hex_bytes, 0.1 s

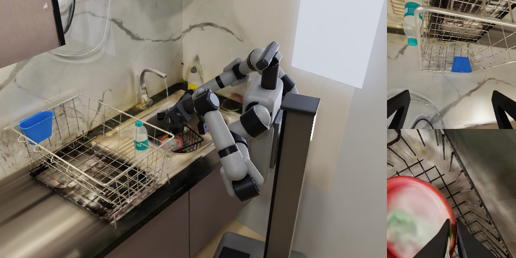R -118 1269 1800, -43 90 -4, -12 -1 99, 8. L -83 831 1293, -72 63 28, -37 -1 -93, 88. Camera 1174, 0 56 83, 100 0 0

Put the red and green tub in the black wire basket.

7C6800868800800800FFF80080080080080080005B
